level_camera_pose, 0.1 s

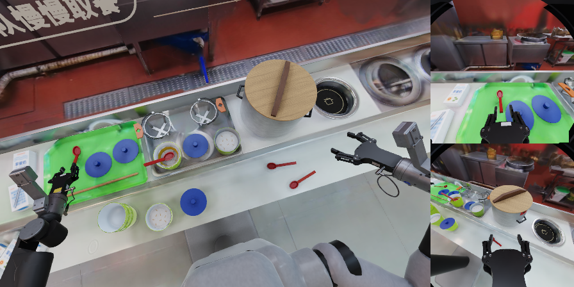R 391 581 208, -52 57 63, 76 -3 65, 70. L -548 743 168, -29 51 81, 94 1 33, 36. Camera 845, 0 94 34, 100 0 0
R598645302448557563576497565070 L363686292471551581594501533036

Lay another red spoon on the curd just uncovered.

L362690290466550580592500539036
